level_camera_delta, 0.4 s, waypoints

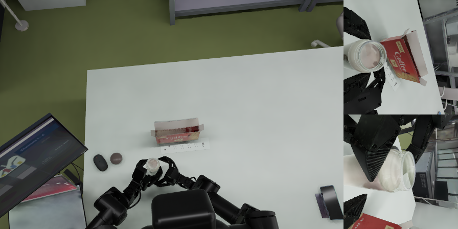R -135 1368 284, -81 38 45, 49 0 87, 95. L -111 1303 283, 39 58 71, 88 1 -48, 70. Camera 1468, -2 92 39, 100 2 0

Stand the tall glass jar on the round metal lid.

R530502482499500499499 L497498502501500500459
